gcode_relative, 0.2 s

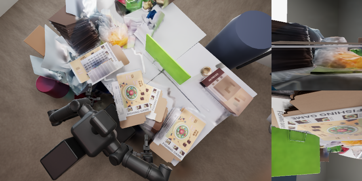R 208 -303 215, 66 72 -20, 14 15 98, 26. L 107 450 132, 69 72 1, 1 0 -100, 7. Camera 253 -105 1484, 13 14 -98, 75 -66 0

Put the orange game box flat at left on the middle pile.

T1 G91 G1 X0.0 Y0.0 Z0.0 A0.0 B0.0 C0.0 S26.0
T2 G91 G1 X5.7 Y-24.5 Z13.7 A0.1 B0.3 C-7.5 S0.6
